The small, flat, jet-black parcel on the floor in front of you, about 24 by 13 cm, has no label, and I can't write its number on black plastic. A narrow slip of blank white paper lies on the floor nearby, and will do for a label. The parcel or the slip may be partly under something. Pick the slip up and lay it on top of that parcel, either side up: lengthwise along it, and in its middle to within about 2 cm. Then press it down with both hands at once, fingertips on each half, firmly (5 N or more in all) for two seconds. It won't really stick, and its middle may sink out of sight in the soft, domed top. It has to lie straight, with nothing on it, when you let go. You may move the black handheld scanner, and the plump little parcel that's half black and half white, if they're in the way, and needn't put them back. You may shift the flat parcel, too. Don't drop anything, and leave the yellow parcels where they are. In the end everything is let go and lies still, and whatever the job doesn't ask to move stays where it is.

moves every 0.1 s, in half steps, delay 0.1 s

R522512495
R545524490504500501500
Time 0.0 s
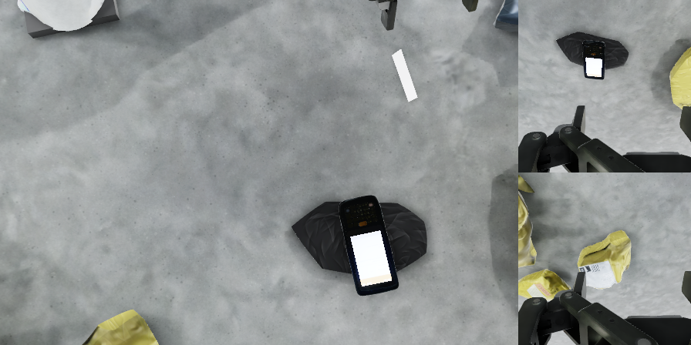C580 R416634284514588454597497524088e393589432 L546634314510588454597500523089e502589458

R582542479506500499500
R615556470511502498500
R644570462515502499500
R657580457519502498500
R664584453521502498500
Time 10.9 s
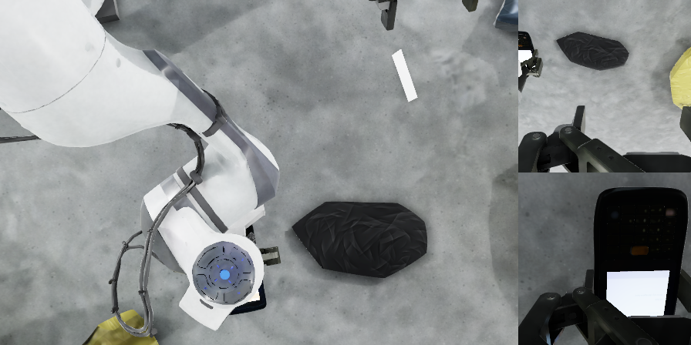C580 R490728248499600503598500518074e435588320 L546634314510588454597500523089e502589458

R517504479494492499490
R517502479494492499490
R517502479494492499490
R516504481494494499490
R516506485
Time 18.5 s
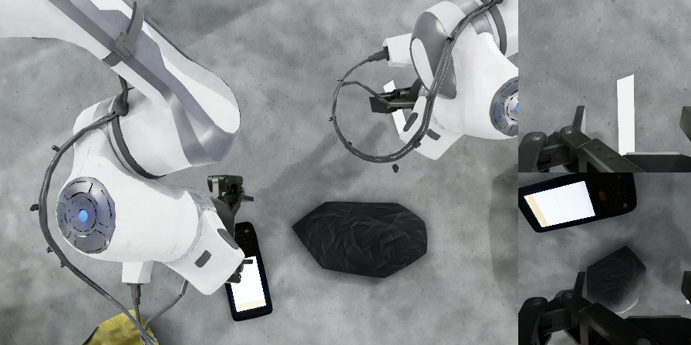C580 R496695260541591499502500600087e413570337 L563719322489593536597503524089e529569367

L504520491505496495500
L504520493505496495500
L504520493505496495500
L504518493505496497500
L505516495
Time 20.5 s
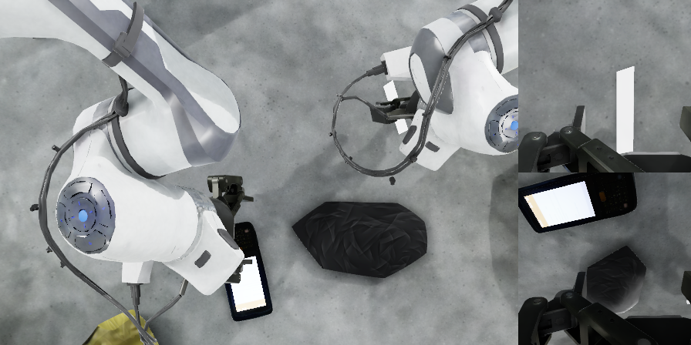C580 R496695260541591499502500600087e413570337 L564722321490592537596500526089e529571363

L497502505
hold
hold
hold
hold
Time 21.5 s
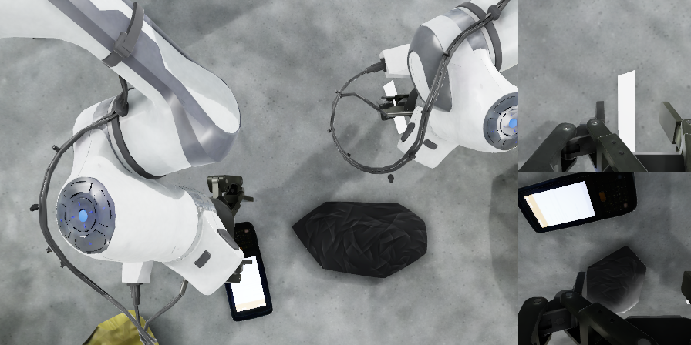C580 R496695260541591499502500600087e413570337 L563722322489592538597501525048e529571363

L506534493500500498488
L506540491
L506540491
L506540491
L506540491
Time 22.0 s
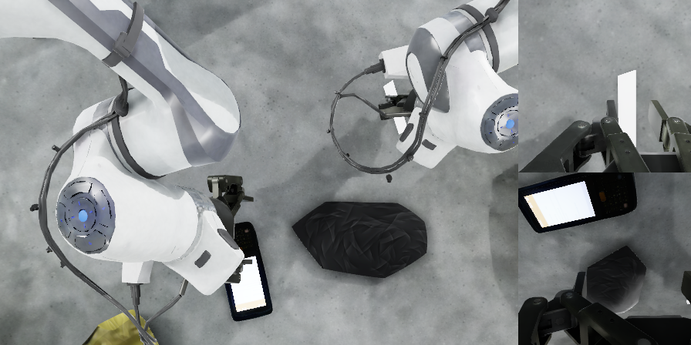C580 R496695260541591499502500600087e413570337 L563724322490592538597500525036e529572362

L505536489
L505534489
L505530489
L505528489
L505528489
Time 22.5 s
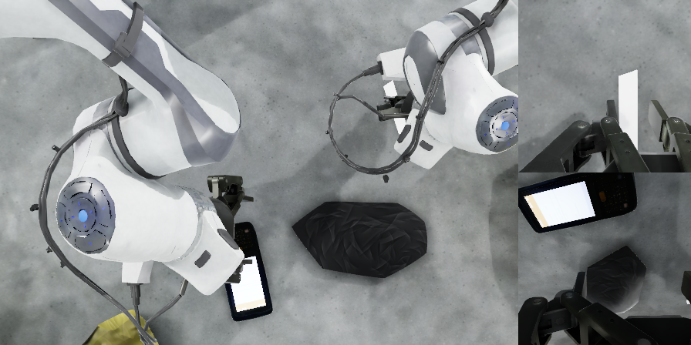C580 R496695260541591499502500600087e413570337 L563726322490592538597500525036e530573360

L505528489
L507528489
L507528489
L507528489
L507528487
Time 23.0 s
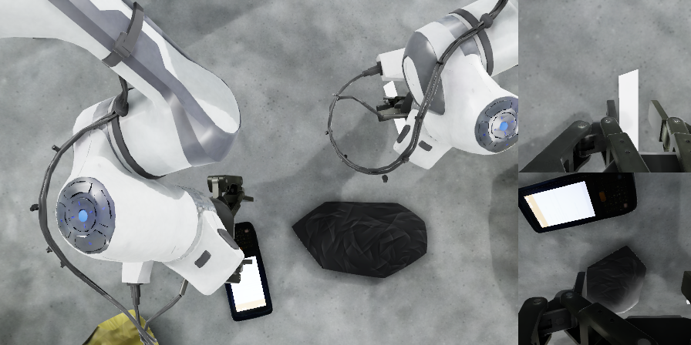C580 R496695260541591499502500600087e413570337 L563727322490592538597500525036e530573360

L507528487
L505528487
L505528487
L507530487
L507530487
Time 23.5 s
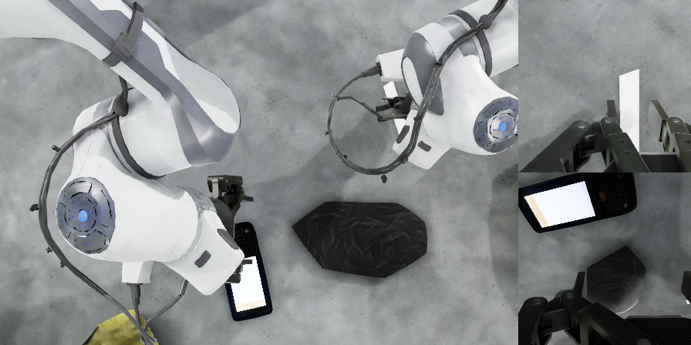C580 R496695260541591499502500600087e413570337 L563728322490592538597500525036e530573359

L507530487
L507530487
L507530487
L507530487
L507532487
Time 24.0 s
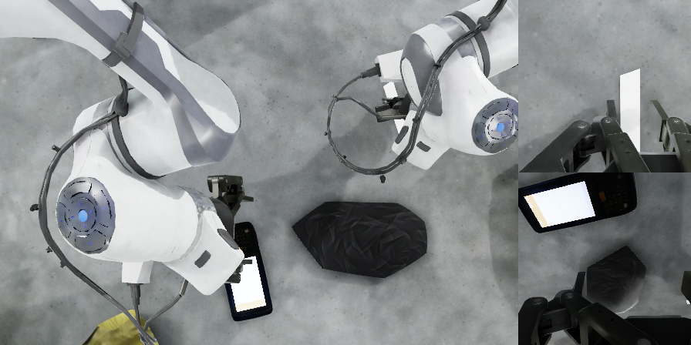C580 R496695260541591499502500600087e413570337 L563729322490592538597500525036e530574358

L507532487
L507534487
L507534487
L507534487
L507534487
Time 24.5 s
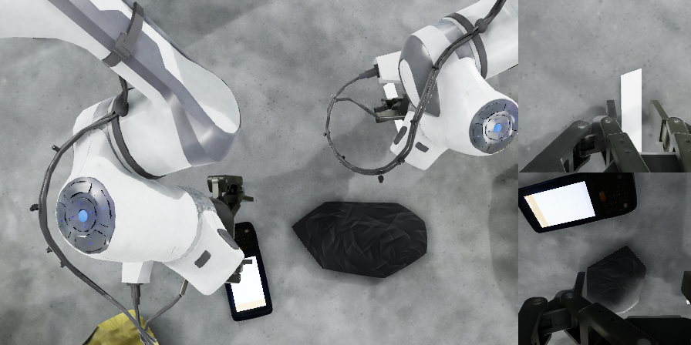C580 R496695260541591499502500600087e413570337 L563730322490592538597500525036e530574357

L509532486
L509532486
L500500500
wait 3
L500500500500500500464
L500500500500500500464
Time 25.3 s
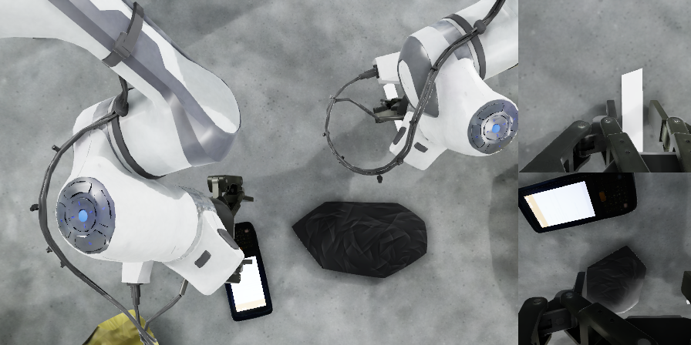C580 R496695260541591499502500600087e413570337 L563731322490592538597500525036e530575357

L500500500500500500465
L502504502500500500481
L502504502500500500482
L502504500500500500482
hold
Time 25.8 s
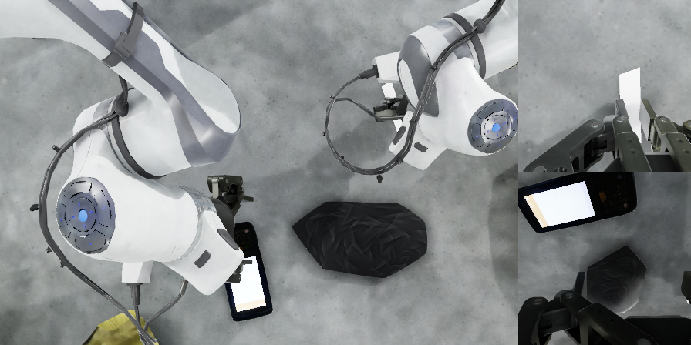C580 R496695260541591499502500600087e413570337 L563730322490592538597500525018e530574357

hold
hold
hold
hold
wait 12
R500500500500500500460 L502474500
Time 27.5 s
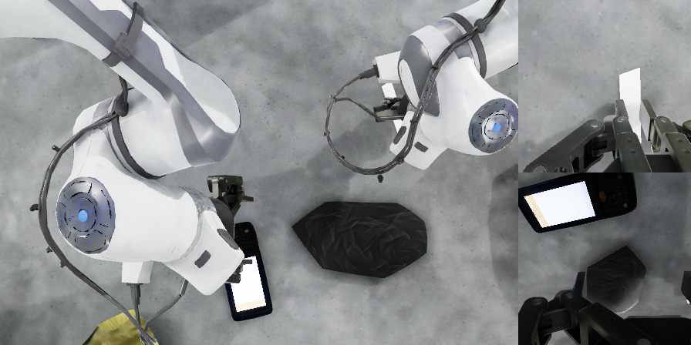C580 R496695260541591499502500600087e413570337 L563730322490592538597500526018e531574358

R500500500500500500460 L502446500
R500500500500500500460 L494408480498486498490
R500500500500500500460 L486370460495470495490
R500500500500500500460 L469374407493442494490
R500500500500500500460 L450394364489422493490
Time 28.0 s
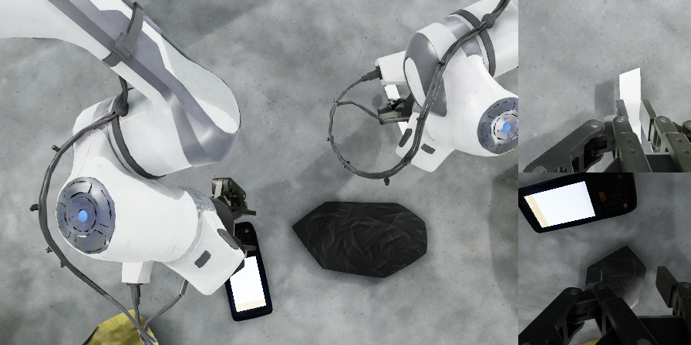C580 R496695260541591499502500600041e413570337 L563723319489593536595499532018e530572360

R500500500500500500465 L434428338490406498490
R500500500500500500481 L426458328494400501490
R500500500500500500492 L426476326501398504490
L431486323504396509490
R523512499 L433490321508400512490
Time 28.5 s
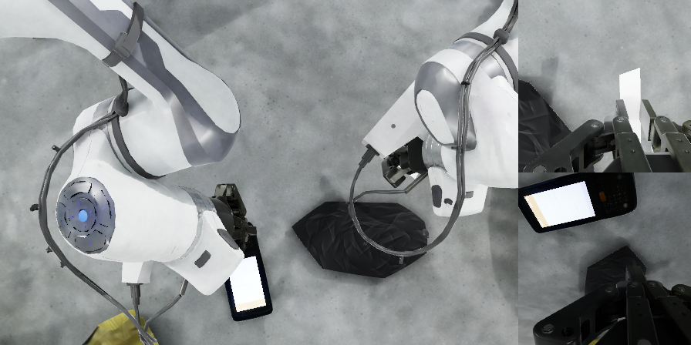C580 R496695260541591499502500600000e414571337 L554712291476596517561501579018e527572361

R544524497 L436490320507406516490
R577542497 L441508341509420516490
R599556495 L446524363509434516490
R604562492 L459542407507454514490
R599564489 L470554440506470511490
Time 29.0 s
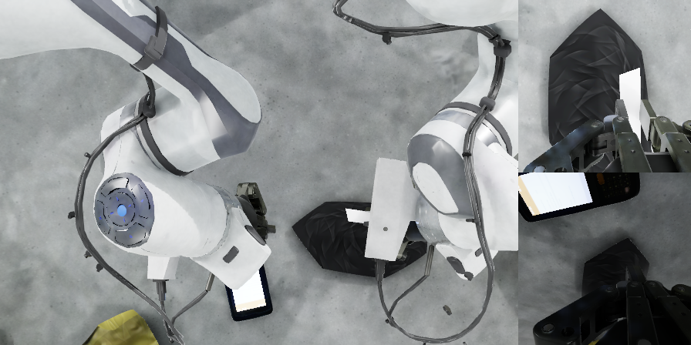C580 R506700260541591498502501600000e417574331 L546715265465594503513501599018e528580348

R577556486 L480544463502482509490
R557548484 L484528472501488506490
R533528483 L483504474499492506490
R516512485 L483490474499494506490
R505500487 L483490476499494506490
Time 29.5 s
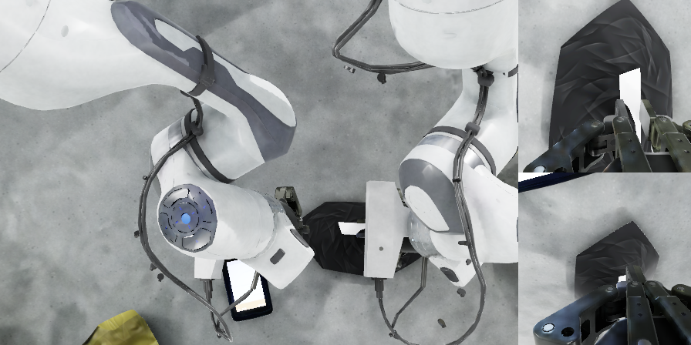C580 R519711260542591500502499600000e423582321 L545724262463593503505499600018e529586342

R500494490 L483490476499494506490
R500494492 L483490476499494506490
R501494494 L483490476499494506490
R501496496 L483490476499494506490
R498496498 L483490476499494506490
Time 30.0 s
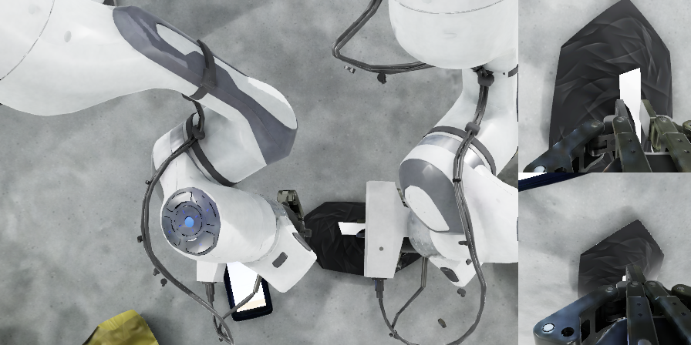C580 R519710259542591499502500600000e423583321 L545724262463593503505499600018e529586342

L484492478
L487494485
L491494494
L494494501
L497494503
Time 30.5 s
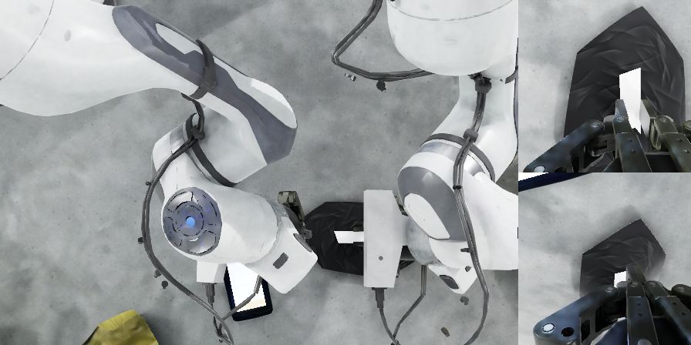C580 R519710259541591499502501600000e423583321 L543724258461592501502500600018e529587341

L499496506
L499496504
L501496504
L501496504
L501496504
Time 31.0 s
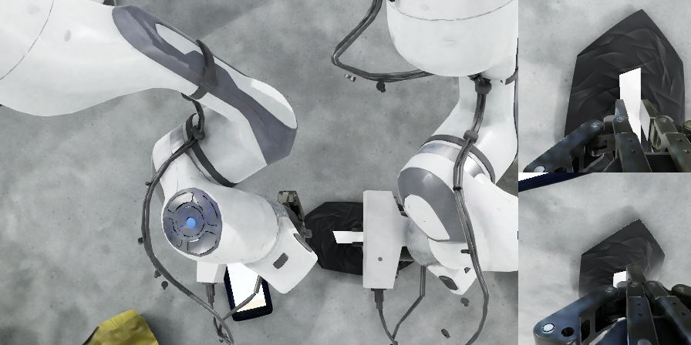C580 R519710259541591499502500600000e423583321 L543723258460592501502500600018e529587341

L501496504
L501496504
L501496504
L499496504
L499496504
L497496503
L497496503
L499498504500500500516
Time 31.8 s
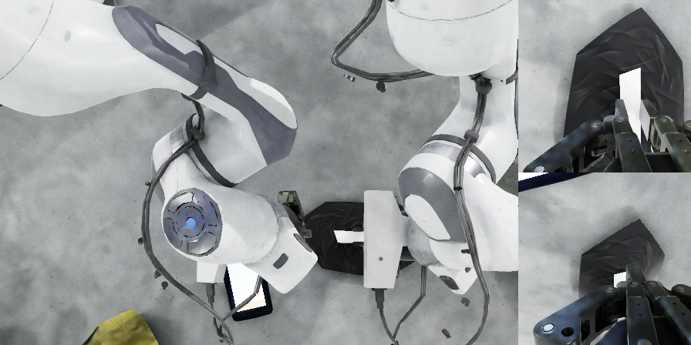C580 R519710259541591499502500600000e423583321 L543723258461592501502499600018e529587341

L499498504500500500516
L499500504500500500516
L499500504500500500508
hold
hold
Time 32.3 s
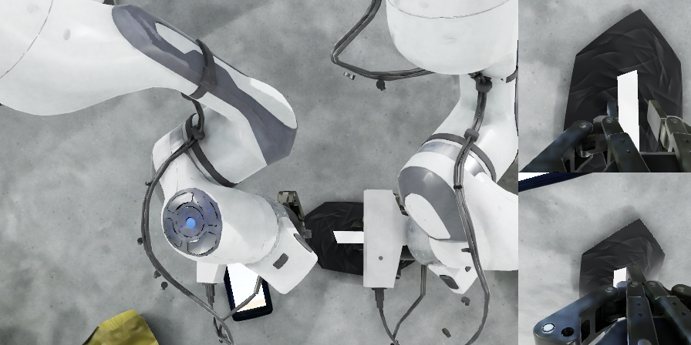C580 R519710259541591499502500600000e424583321 L543723259461592501502499600034e529587341

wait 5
R520510500
R539518500
R568532499 L502484498
R593542494 L505466497
R605552490 L525468497499500504500
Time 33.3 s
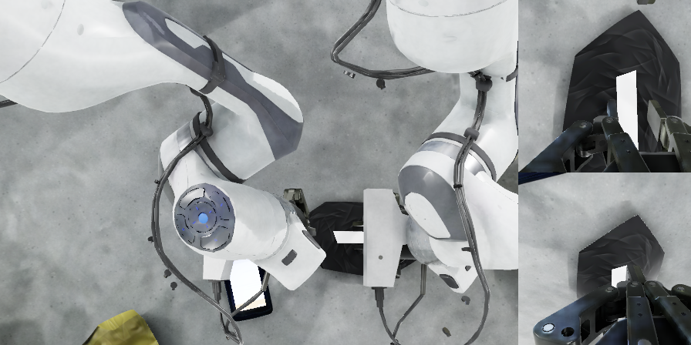C580 R522711260539592498502501600000e426584321 L543722259461592501502500600034e529587341

R603560486 L543474499500500508500
R586562482 L553488500502500511500
R570558479 L558500497502500511500
R548546478 L543506491500502508500
R531534480 L525512487501504506500
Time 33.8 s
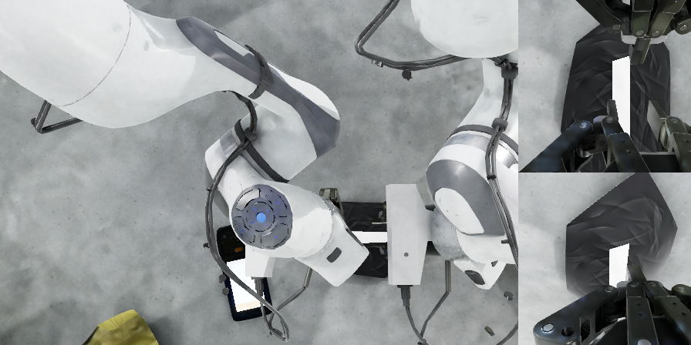C580 R536717260539592499502500600000e435590318 L549717260458591500500500600034e531585343

R522524484 L512516484499506504500
R517518487 L506518483499506504500
R515516489 L504518482499506504500
R514518491 L504516482500506502500
R514518493 L505514485
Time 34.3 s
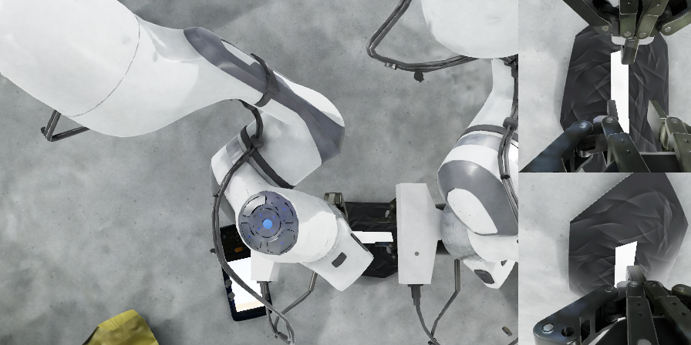C580 R537718259540592499502500600000e437593316 L551717260457590501500500600034e533586343

R513516495 L505512487
R509510496 L504506493
R507504497
L502494502
R498494500 L499492504
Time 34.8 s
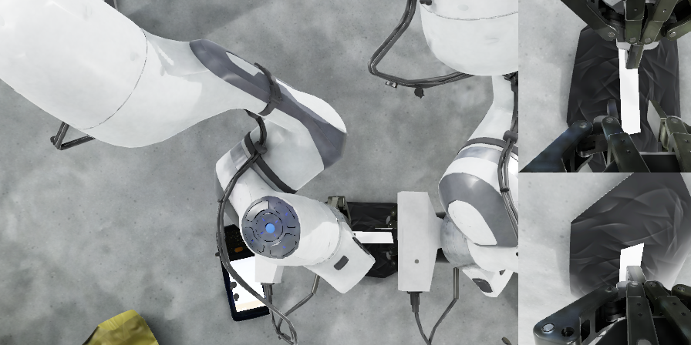C580 R539721258541591499502500600000e438596314 L552720258456590502502499600034e534589340

R498494502 L497494503
R495494503 L497494503
R495496503 L497494503
R495496503 L497494503
R495496503 L497494503
R495496503 L497494505
R495496503 L499496506
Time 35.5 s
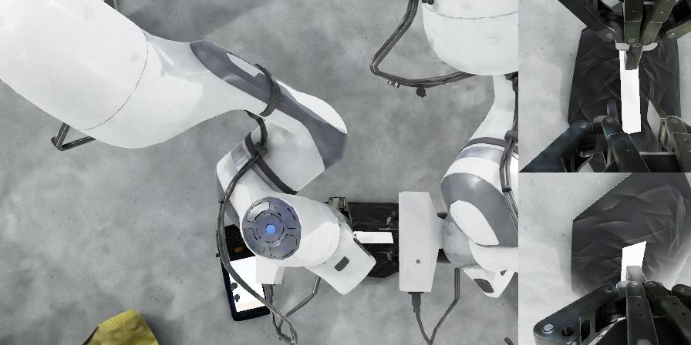C580 R540721258541591499502500600000e438596314 L552720257456590501502500600034e534589340

R495496503 L499496506
R495496503 L498498508
R495496505 L498500508
R495498505 L499502506
R495498505
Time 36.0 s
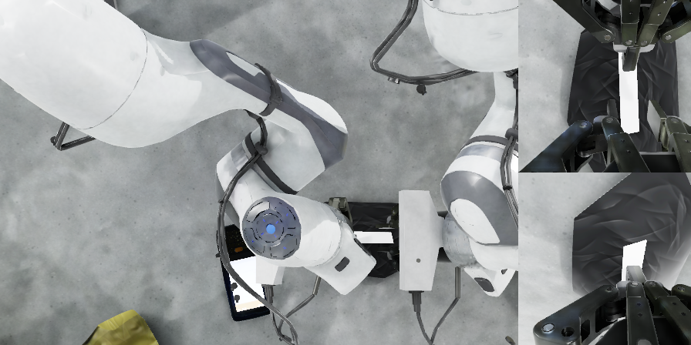C580 R540720258541591499502500600000e438596314 L552719258456590501502500600034e534588341

R495500505
R495500505
R497500503
hold
hold
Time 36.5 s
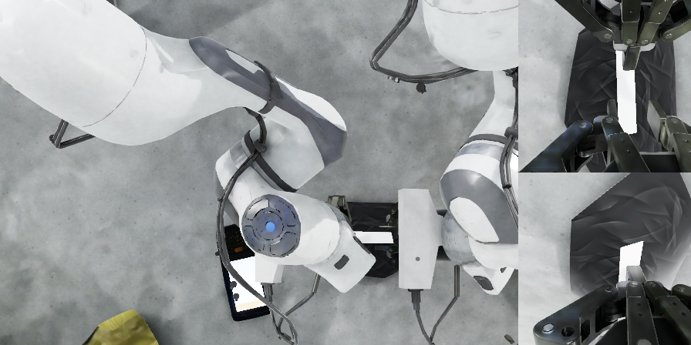C580 R539720258541591499502500600000e438595315 L551719258456590501502500600034e534588341

R503502497 L504502493500500500466
R506506493 L505506489500500500466
R506508493 L505508489500500500467
R506512493 L505512489500500500483
R506518493 L505518489
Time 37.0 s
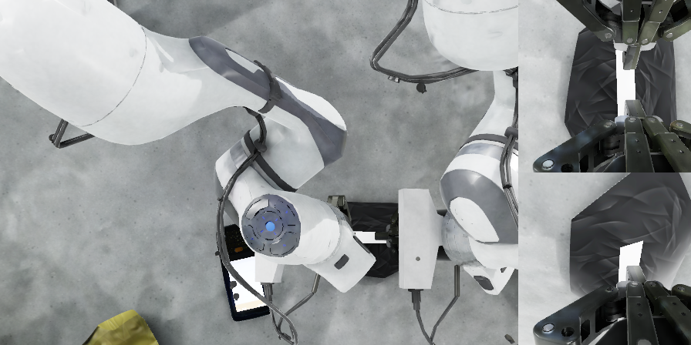C580 R539720258541591499502500600000e438595315 L551719258456590501502500600000e534588341

R506524493 L505524489
R506534493 L505534489
R508542493 L505542489
R510550494 L505552489
R512556492 L505556487
R515560489 L505560487
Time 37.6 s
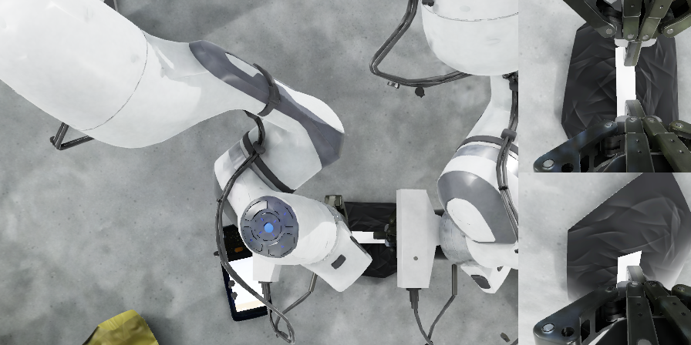C580 R538723259540592500502499600000e438596314 L551722259456590502502499600000e534589340

R515560487 L507560485
R515556487 L507552485
R515554487 L507552485
R515552487 L507550485
R515552487 L507550485
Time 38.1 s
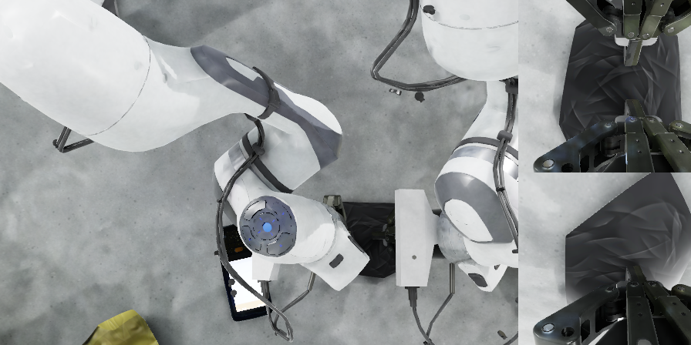C580 R538725259540592500502499600000e438597313 L551724259455589501501500600000e535590339

R515552487 L507550485
R515550487 L507550485
R515550487 L507550485
R515552487 L507550485
R515552487 L507550485
R515550487 L507550485
R515550487 L507550485
R515550487 L507550485
R515550487 L507550485
R515550487 L507550485
R515552487 L507550485
R515550487 L507550485
R515550487 L507550485
R515550487 L507550485
R515552487 L507550485
R515552487 L507550485
R515550487 L507550485
R515550487 L507550485
R515552487 L507550485
R515552487 L507550485
R515552487 L507550485
R515550487 L507550485
R515552487 L507550485
R515552487 L507550485
R515550487 L507550485
R515550487 L507550485
R515512487498498498540 L507512485500502498540
R515474487498498498540 L507474485500502498540
R501428488498498498540 L522428484500502498540
R484388490500500500540 L536386487500502498540
R454366494500500500540 L559364495502500498540
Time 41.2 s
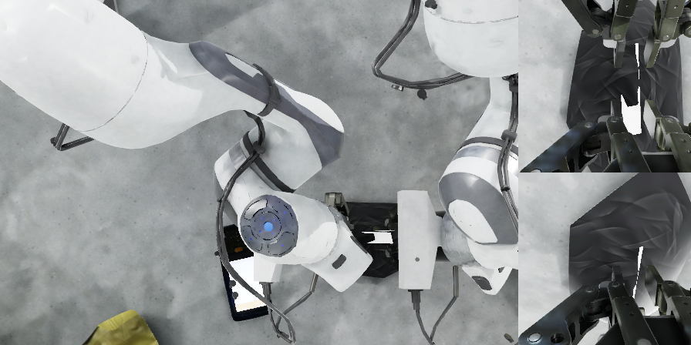C580 R539719258541591499502500600039e436593316 L552718257454589499502502600040e535588342

R430358501502500500540 L580360501505500497540
R418374508502500500536 L583380506507500495535
R419394513502498500523 L579402505507500495523
R433418514500498500510 L565428502509500496509
R448434511 L556446498509500496500
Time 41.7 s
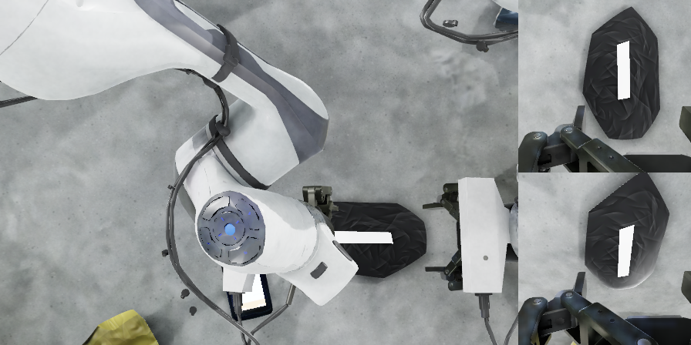C580 R526695257540592499503500600088e426580325 L565693257454589497501504600088e536582348

R471458510 L537470498510502494500
R490476506 L525488497510502494500
R503488503 L516500500510502494500
R510494502501496494500 L512506501510500494500
R511494498501496494500 L512508501510500494500
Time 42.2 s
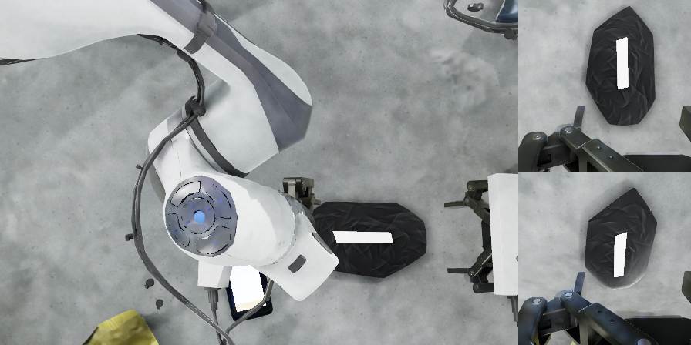C580 R521691258539592498503501600088e423575331 L568689256454589497502504600088e537582349

R511492496501496494500 L512508501510500494500
R510492494 L511506498507500495500
R510492494 L508506493505502497500
R508494493 L506508493
R507494495 L503508495
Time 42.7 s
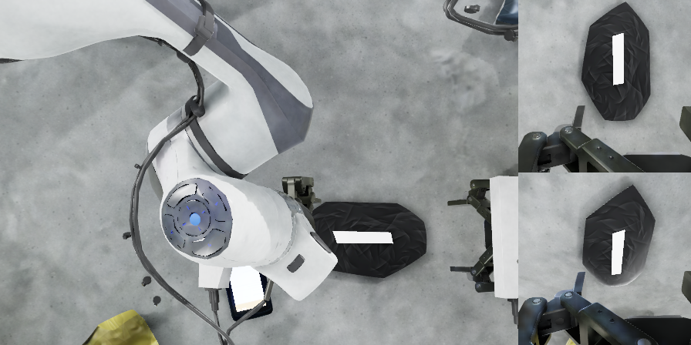C580 R522690258540592499502500600088e423575331 L569689257456590500502501600088e537582349

R505498495 L503506497
R505500497
hold
R502504498 L500496502
R502504498 L498496502
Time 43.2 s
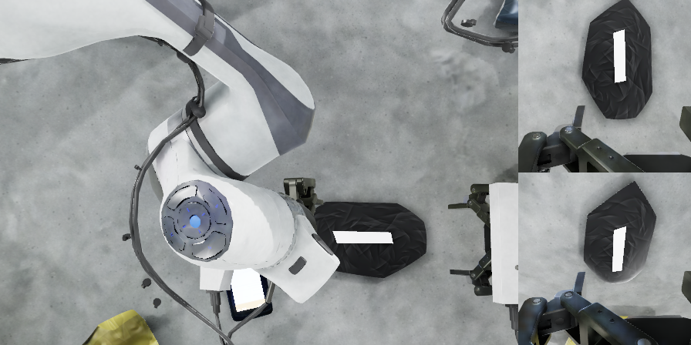C580 R522689258541591499502500600088e423575331 L570690256456590501502500600088e538584347

R502504498 L497496503
R502504498 L497496503
R502504498 L497496503
R502504498 L497496503
L497496503
L497496503
L497496503
L497498503
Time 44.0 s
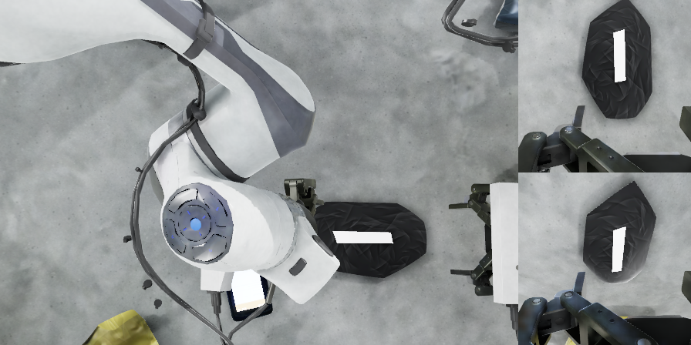C580 R522690258541591500502500600088e423575330 L570690256456590501502500600088e538584347

L497498503
L497500503
L497500503
L497502503
hold
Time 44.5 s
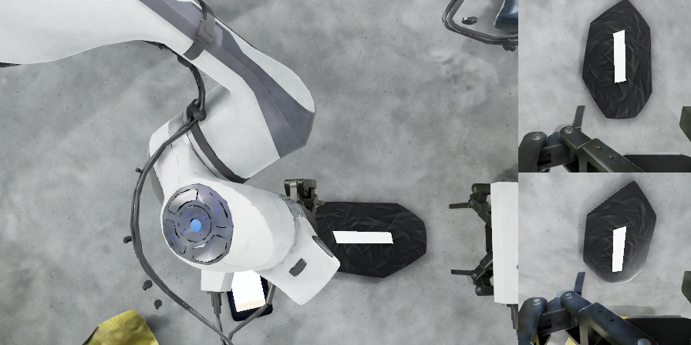C580 R522690258541591500502500600088e423576330 L570689256456590501502500600088e537583348

hold
hold
hold
hold
hold
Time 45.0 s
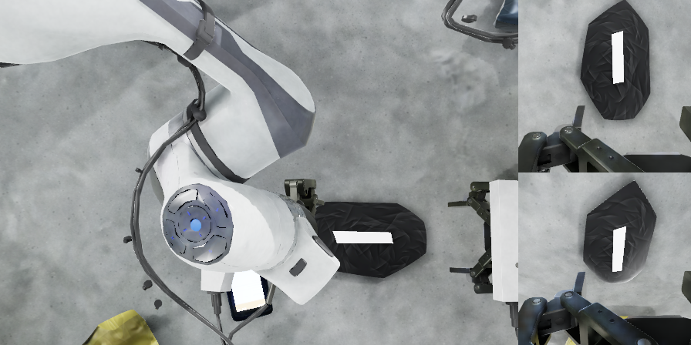C580 R522690258541591500502500600088e423576330 L569689257456590501502499600088e537583348

hold
hold
hold
hold
hold
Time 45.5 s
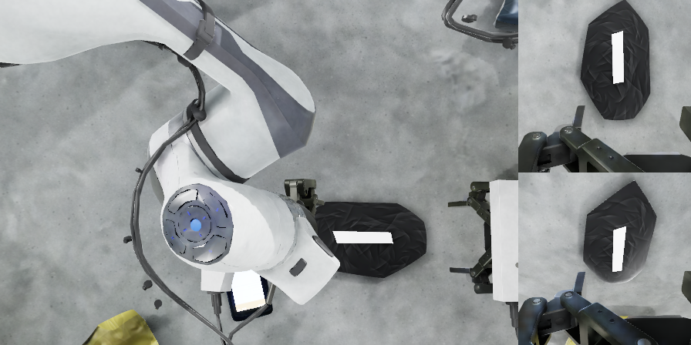C580 R522690258541591500502500600088e423576330 L569689257456590501502499600088e537583348

hold
hold
hold
hold
hold
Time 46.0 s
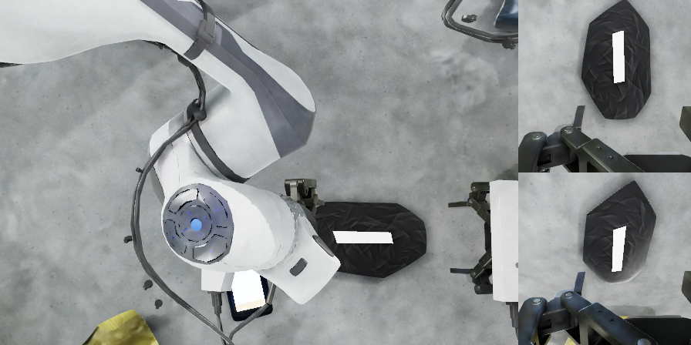C580 R523690258541591500501500600088e423576330 L569690257456590501502500600088e537583348

done
